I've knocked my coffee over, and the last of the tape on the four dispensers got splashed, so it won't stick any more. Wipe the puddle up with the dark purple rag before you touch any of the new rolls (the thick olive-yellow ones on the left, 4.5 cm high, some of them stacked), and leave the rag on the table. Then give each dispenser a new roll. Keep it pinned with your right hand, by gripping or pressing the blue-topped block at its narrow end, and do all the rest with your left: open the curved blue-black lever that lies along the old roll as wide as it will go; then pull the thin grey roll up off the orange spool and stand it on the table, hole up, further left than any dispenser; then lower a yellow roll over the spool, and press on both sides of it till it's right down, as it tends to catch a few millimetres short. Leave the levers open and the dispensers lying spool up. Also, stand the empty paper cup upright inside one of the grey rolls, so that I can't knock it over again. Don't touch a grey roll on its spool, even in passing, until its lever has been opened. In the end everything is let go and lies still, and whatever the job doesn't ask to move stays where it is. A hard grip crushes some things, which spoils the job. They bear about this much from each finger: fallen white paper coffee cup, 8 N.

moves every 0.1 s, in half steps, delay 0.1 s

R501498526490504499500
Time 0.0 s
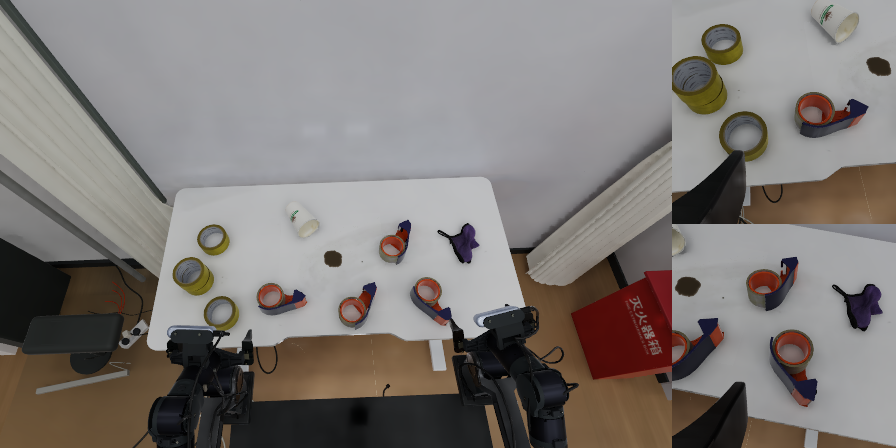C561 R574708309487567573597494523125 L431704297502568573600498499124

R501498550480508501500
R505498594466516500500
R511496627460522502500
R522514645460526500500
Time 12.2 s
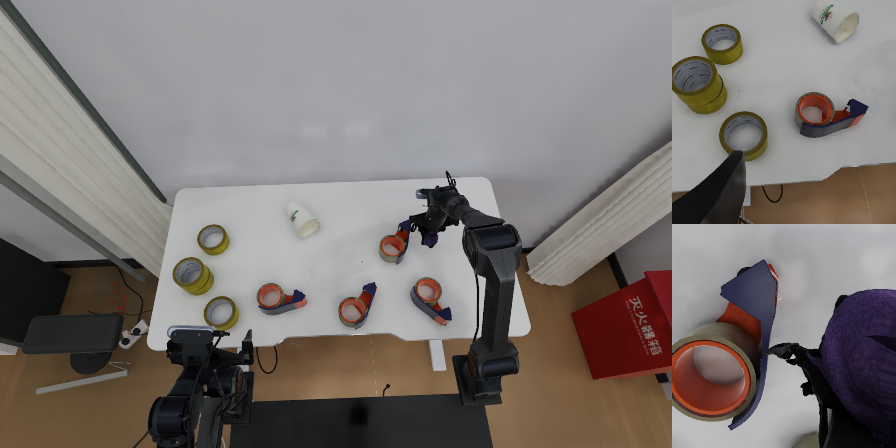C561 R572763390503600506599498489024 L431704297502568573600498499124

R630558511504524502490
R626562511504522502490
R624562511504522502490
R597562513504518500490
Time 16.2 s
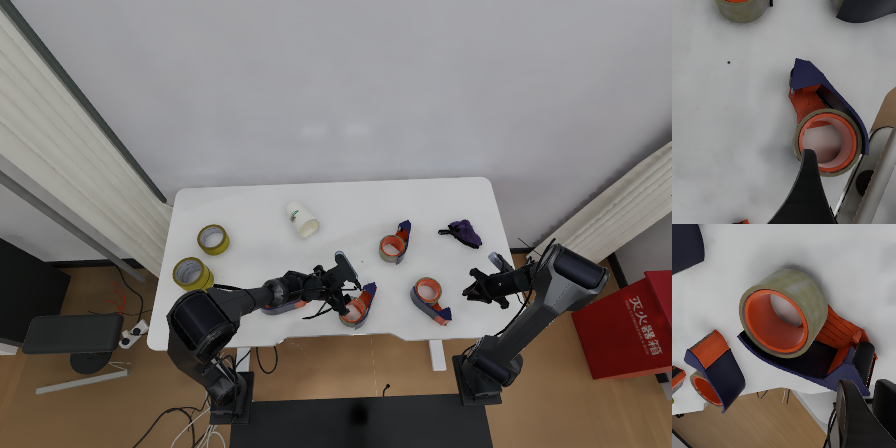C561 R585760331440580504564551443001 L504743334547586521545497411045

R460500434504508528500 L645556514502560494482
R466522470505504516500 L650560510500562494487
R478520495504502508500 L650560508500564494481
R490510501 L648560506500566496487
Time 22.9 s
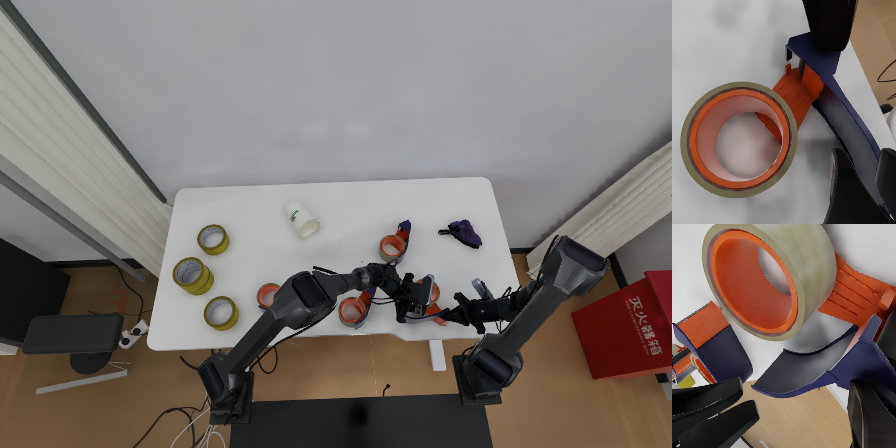C561 R573774324432573507556559442000 L554768331556582485476499403032

R536532496493500480500 L507484556500488496525
R538532496493500480500 L505490552498488498537
R538532496493500480500 L505494550498490498526
R536532496493500480500 L505496548498490498537
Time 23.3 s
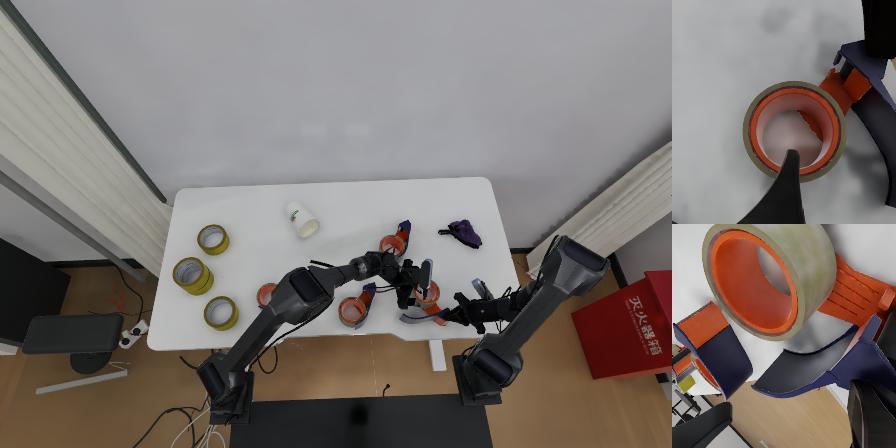C561 R573774324432573507556559442000 L555764340558580490483500402080

R536532496493500480500 L505498548498490498525
R536532496493500480500 L510512537498492498517
R538532496493500480500 L515528523498494500506
R538532496493500480500 L512526509
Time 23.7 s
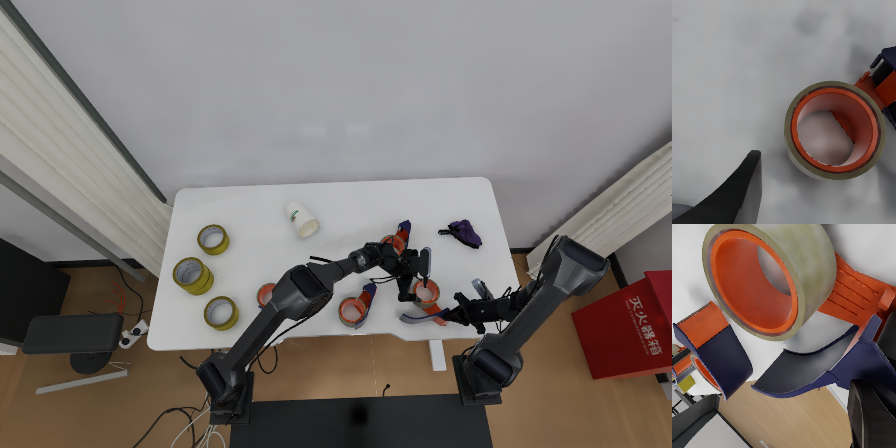C561 R573774324432573507556559442000 L556765347560579492488500401109

R538532496493500480500 L506518500
R536532496493500480500 L504506498
R536532496493500480500 L504500498
R536532496493500480500 L504502498
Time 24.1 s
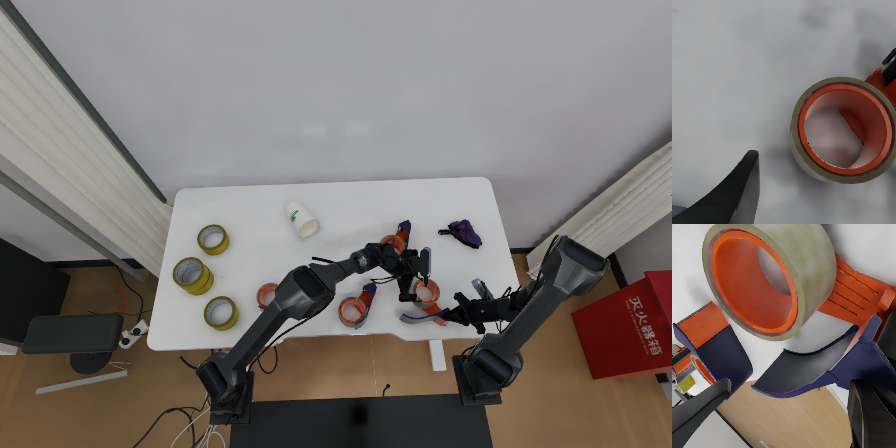C561 R573774324432573507556559442000 L556767348560580492488499401109

R538532496493500480500 L504502498
R538532496493500480500 L504502498
R536532496493502480500 L502502498
R536532496493500480500
R536532496493500480500
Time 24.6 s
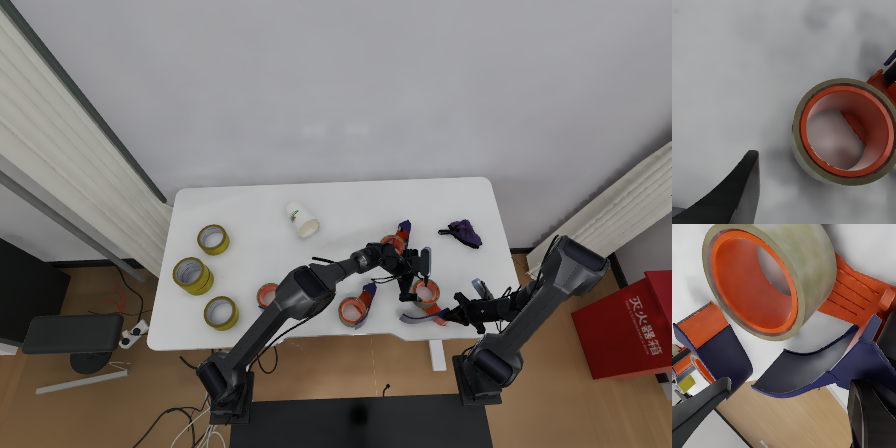C561 R573774324432573507556559442000 L557767348560580492488499401109

R538532496493500480500
R538532496493500480500
R536532496493500480500 L506524492
R536532496493500480500 L509550488
R536532496493500480500 L523570485
R538532496493500480500 L537576488
R538532496493500480500 L544564494
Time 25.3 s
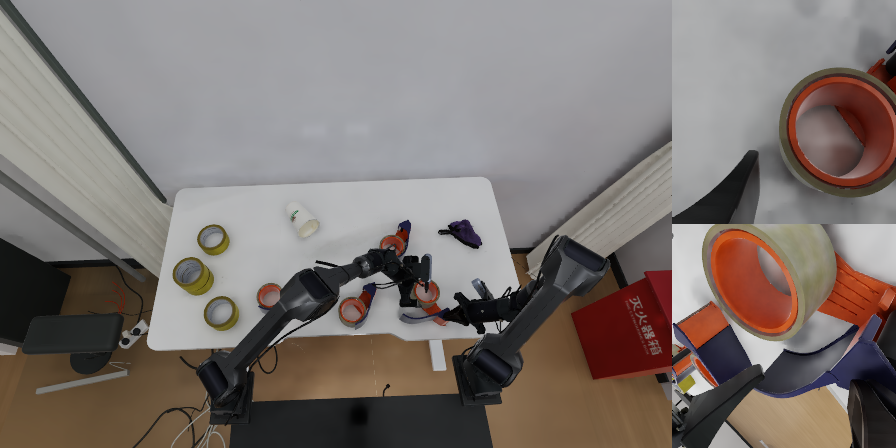C561 R573774324432573507556559442000 L559778344558581490487497401109

R538532496493500480500 L544554498
R536532496493500480500 L528530504
R536532496493500480500 L514512505
R536532496493500480500 L504500504500498498492
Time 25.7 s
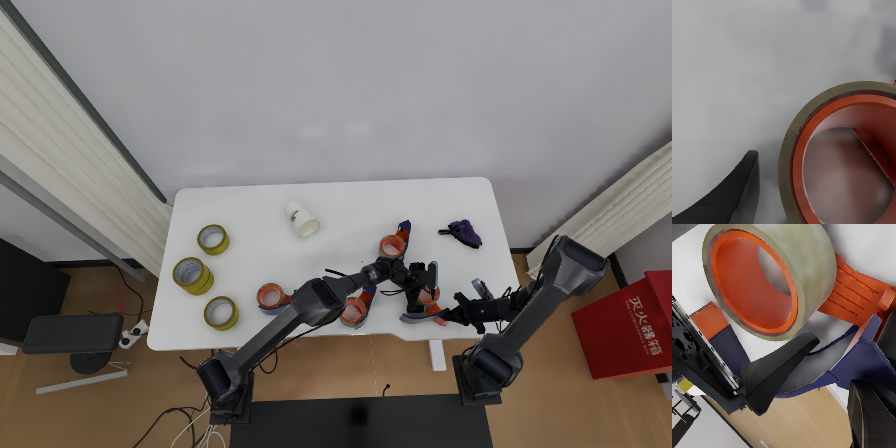C561 R573774324432573507556559442000 L564785344559580492488499401109

R538532496493500480500 L502496504500500498492
R538532496493500480500 L500498504500500500491
R538532496493500480500 L500496502500500500495
R536532496493500480500 L500498502500500500490
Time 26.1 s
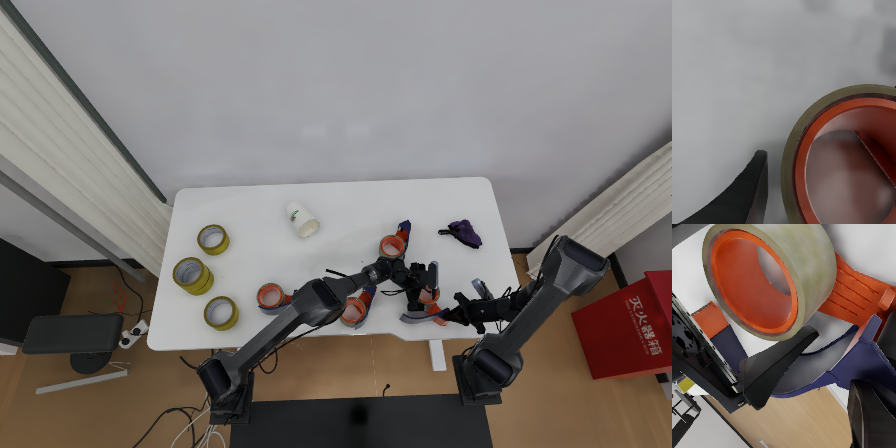C561 R573774324432573507556559442000 L565784344560580492488499401098

R536532496493500480500 L498500502500500500491
R536532496493500480500 L500500502500500500481
R538532496493500480500 L500500502500500500485
R538532496493500480500 L500500502500500500491
